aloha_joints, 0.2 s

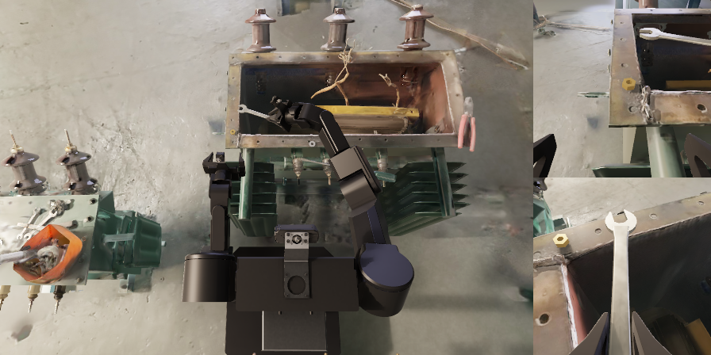R joints -52 5 37 -49 -35 46 40, 593 60 253, 28 77 -58, 94 -35 0, 18. L joints -2 -5 1 114 6 1 -43, 439 220 246, 93 -2 -36, -2 -100 1, 99. Camera -2 54 1350, 31 2 -95, 0 -100 -2
[-0.040, -0.087, 0.009, 1.991, 0.097, 0.011, -0.747, 0.99, -0.912, 0.083, 0.642, -0.862, -0.607, 0.795, 0.705, 0.18]

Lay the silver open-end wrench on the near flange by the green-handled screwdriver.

[-0.040, -0.087, 0.009, 1.991, 0.097, 0.011, -0.747, 0.99, -0.907, 0.134, 0.629, -0.880, -0.639, 0.848, 0.717, 0.00]
